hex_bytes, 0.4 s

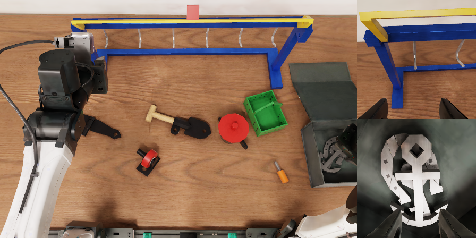R 473 831 196, 0 100 0, 66 0 -76, 35. L -198 608 361, 3 51 86, 100 -1 -4, 46. Camera 898, 0 94 34, 100 0 0

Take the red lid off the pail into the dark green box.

80B80374B8008127FFA0C800800800800800800852
